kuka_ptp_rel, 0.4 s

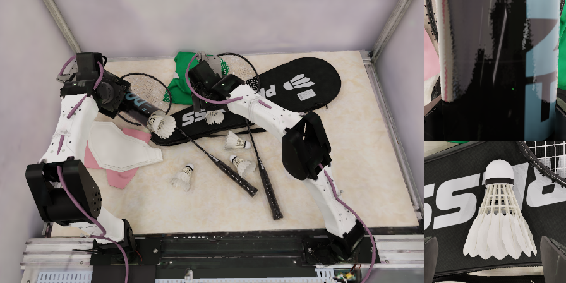R joints 44 133 123 -42 23 28, 446 58 118, 65 11 -75, 15 -99 -2, 69. L joints 5 90 80 -41 -4 -57, 414 327 197, 61 13 -78, 73 -48 49, 63. Camera -158 20 953, 48 3 -88, 0 -100 -4

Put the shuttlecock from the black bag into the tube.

R: PTP_REL {A1 -0.24, A2 2.25, A3 3.21, A4 -2.00, A5 -0.67, A6 -0.71}
R: GRIP(68.0)
L: PTP_REL {A1 0.05, A2 0.21, A3 0.26, A4 -0.39, A5 -0.18, A6 -0.11}
L: GRIP(22.5)
